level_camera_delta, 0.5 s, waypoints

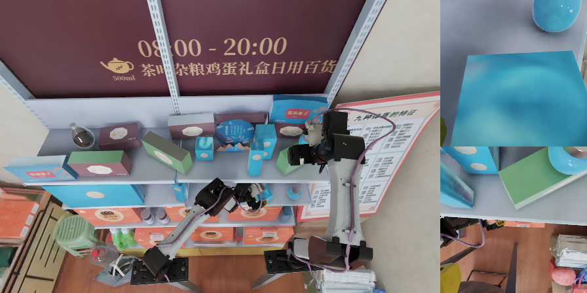R 282 679 418, -4 89 45, 100 0 8, 94. L 188 1181 497, 79 51 35, 40 1 -92, 93. Camera 1244, -2 83 56, 100 2 0

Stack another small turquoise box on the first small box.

R500500500 L504508499497498503501
